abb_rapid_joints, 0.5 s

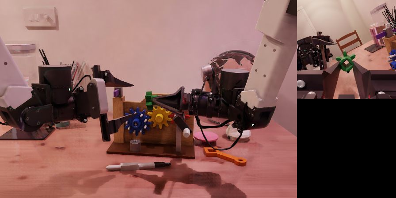R joints 21 103 33 73 -57 26, 301 -29 190, 20 98 3, 89 -17 -42, 25. L joints -35 85 20 63 20 72, 284 36 197, 57 -82 -4, 30 16 94, 66. Camera -338 -16 350, 97 1 -23, 2 -100 0
T_ROB_R: MoveAbsJ [21.1,102.5,32.5,73.2,-57.0,25.6], vmax, fine, tool0;
T_ROB_R: g_MoveTo 24.6;
T_ROB_L: MoveAbsJ [-35.1,84.5,19.8,63.4,20.4,72.3], vmax, fine, tool0;
T_ROB_L: g_MoveTo 66.0;

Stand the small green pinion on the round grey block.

T_ROB_R: MoveAbsJ [21.1,102.5,32.5,73.3,-57.1,25.6], vmax, fine, tool0;
T_ROB_R: g_MoveTo 0.0;
T_ROB_L: MoveAbsJ [-34.6,87.4,22.6,61.8,24.0,76.2], vmax, fine, tool0;
T_ROB_L: g_MoveTo 66.5;
